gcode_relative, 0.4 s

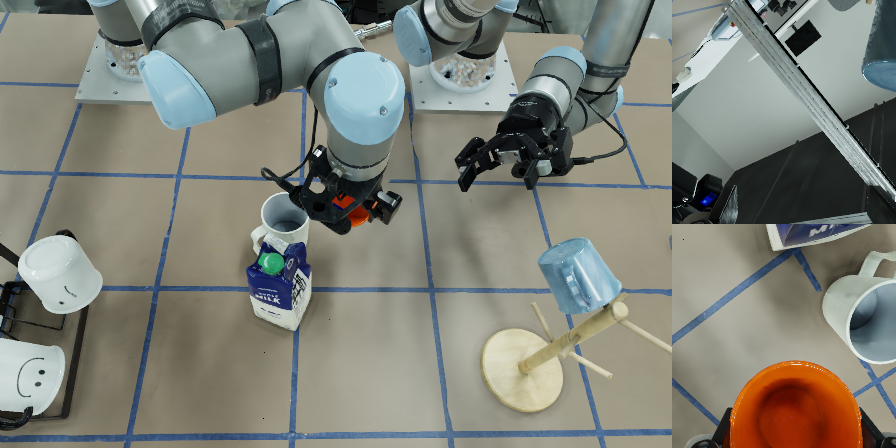R 475 80 169, -22 4 -98, -57 -81 9, 77. L 526 251 295, 83 -56 9, 38 67 64, 87. Camera 873 13 791, -50 6 -86, 2 100 6

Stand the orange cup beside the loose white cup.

T1 G91 G1 X-12.8 Y15.3 Z-39.7 A-10.0 B-21.0 C5.7 S37.5
T2 G91 G1 X39.6 Y68.4 Z-29.3 A-0.2 B-21.1 C-2.5 S87.6
